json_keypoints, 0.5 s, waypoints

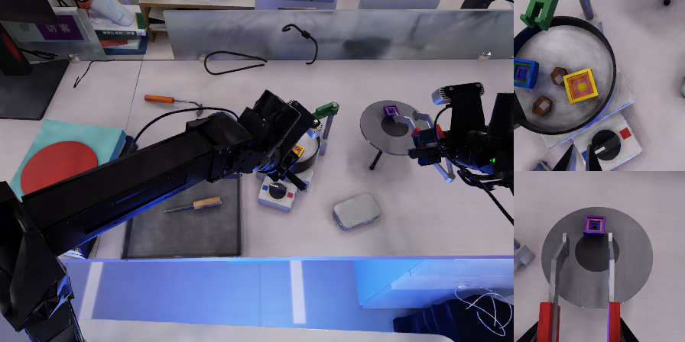R 391 -291 199, 71 17 -69, 23 -97 0, 44. L 368 -25 150, 48 -33 -81, -70 -71 -12, 7. Camera -2 9 722, 51 2 -86, 4 -100 0
{"right": {"points": [305.9, -310.9, 282.1, 383.3, -259.6, 199.6, 397.9, -321.9, 199.4]}, "left": {"points": [310.7, 14.9, 247.1, 358.9, -34.9, 148.1, 378.0, -15.5, 151.5]}}

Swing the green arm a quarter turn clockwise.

{"right": {"points": [305.1, -310.9, 281.9, 382.9, -261.0, 199.4, 396.9, -321.0, 199.3]}, "left": {"points": [342.3, -53.6, 227.0, 428.6, -106.4, 161.6, 437.3, -88.4, 161.6]}}
